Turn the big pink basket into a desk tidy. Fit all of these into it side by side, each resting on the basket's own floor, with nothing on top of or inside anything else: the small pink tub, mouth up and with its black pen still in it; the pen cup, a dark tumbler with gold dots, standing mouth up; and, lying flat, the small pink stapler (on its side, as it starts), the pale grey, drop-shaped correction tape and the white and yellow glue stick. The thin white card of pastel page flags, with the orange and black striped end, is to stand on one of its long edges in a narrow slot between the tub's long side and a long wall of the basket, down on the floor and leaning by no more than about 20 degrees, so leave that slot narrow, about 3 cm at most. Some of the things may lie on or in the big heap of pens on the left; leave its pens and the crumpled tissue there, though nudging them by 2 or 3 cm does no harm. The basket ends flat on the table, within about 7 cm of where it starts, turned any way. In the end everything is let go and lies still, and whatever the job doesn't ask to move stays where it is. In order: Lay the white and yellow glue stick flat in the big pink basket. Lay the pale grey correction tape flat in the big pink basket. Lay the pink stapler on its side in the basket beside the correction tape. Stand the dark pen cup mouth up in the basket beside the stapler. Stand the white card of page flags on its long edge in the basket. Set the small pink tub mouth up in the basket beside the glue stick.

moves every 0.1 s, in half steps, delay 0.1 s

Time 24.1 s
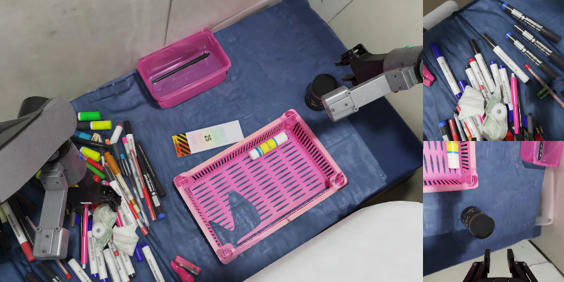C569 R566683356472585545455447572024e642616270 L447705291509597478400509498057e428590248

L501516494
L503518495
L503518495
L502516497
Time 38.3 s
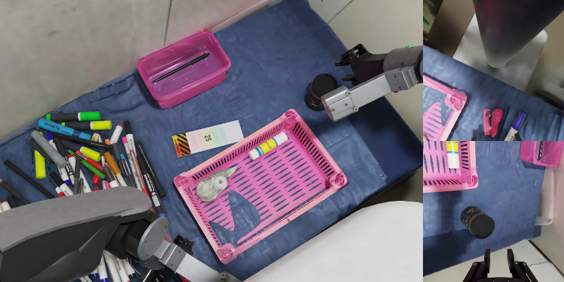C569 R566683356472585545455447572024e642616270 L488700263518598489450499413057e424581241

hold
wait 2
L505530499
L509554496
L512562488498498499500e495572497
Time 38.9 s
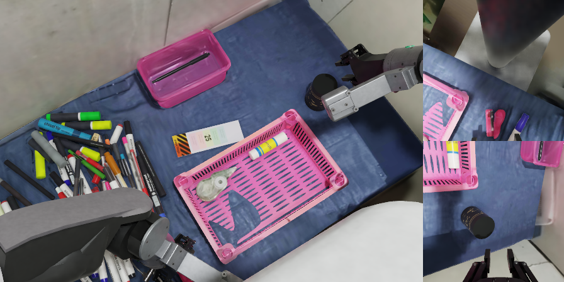C569 R566683356472585545455447572024e642616270 L489705263518598490450500413057e423585241

L508536491e487562483
L512528491
L511530497
L508532495
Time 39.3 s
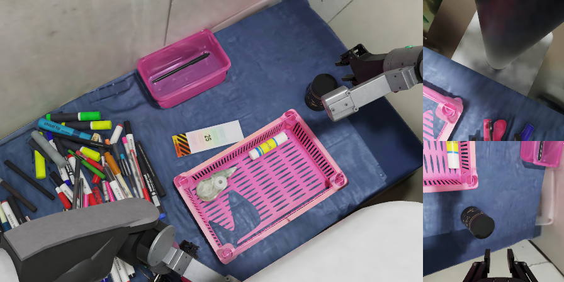C569 R566683356472585545455447572024e642616270 L491712262518598490451500413057e423595240

L506526494e495542485
L503520495e492544479
L508516495
L505514499
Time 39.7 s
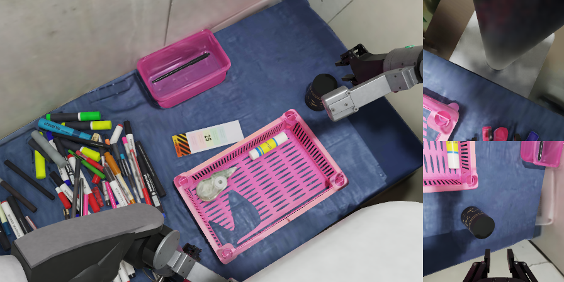C569 R566683356472585545455447572024e642616270 L491717261518598489451500413057e422601239

L504516500
L504516500e498528487
L504512498e496528484
L505506496
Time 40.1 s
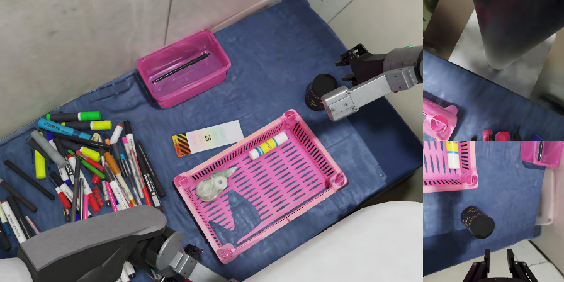C569 R566683356472585545455447572024e642616270 L492720261518598489451500413057e423604238

hold
hold
hold
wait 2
L499500502500500500466
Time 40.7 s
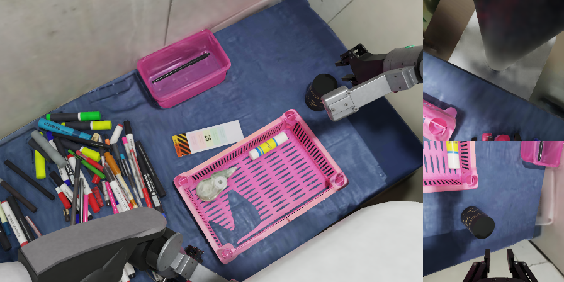C569 R566683356472585545455447572024e642616270 L492720261518598489451500413057e422606237

L499500502500500500466
L500498500500500500477
L501498498500500500483
L501498498500500500483
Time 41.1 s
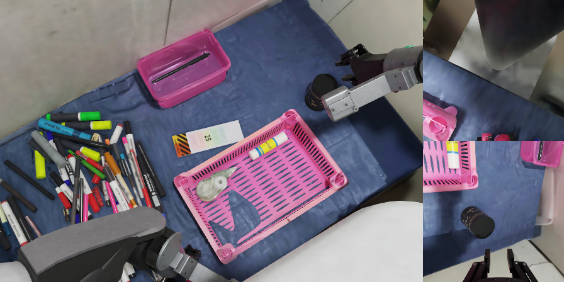C569 R566683356472585545455447572024e642616270 L492720261518598490451500413041e422605237

L501500498500500500483
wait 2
L500462500
L500424500
L509408520503490499490
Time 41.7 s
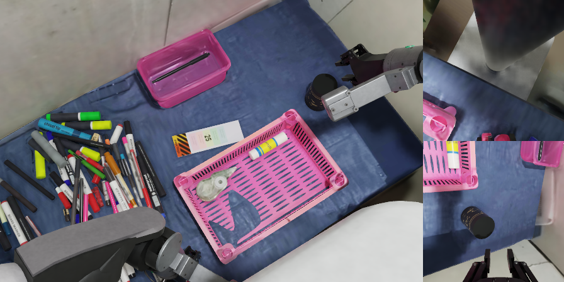C569 R566683356472585545455447572024e642616270 L492713260518598489451499413041e421603236

L515412533502480501490
L525446543503472502490
L529476553503466502490e509526508
L534494548500466500490e513540513
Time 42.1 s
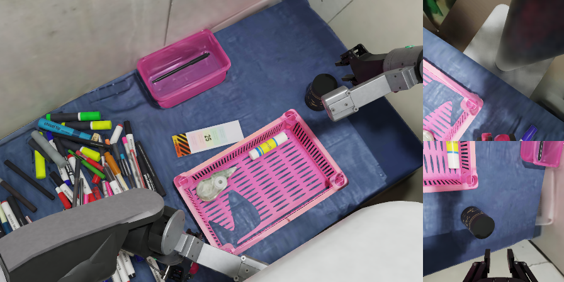C569 R566683356472585545455447572024e642616270 L495702269518598494470499405041e421600236

L537496548501464498490
L536494549503464499490
L537494548501464498490
L536494549501464498490
